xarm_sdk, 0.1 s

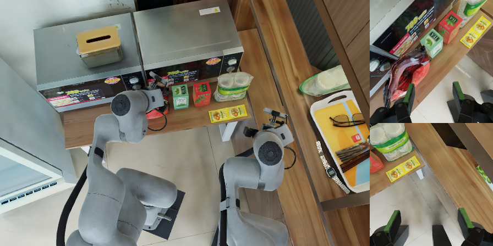R 355 -144 405, 50 0 -87, 3 -100 2, 86. L 357 308 374, 51 -9 -85, -22 -97 -3, 60. Camera -111 11 1589, 32 12 -94, 35 -94 0
right.set_servo_cartesian([354.6, -144.0, 404.8, 178.6, -29.7, 2.4])
right.set_gripper_position(850)
left.set_servo_cartesian([356.7, 308.4, 373.8, -178.1, -31.2, -13.9])
left.set_gripper_position(594)

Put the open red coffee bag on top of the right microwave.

left.set_servo_cartesian([377.3, 333.5, 354.8, -173.8, -32.9, -29.7])
left.set_gripper_position(593)
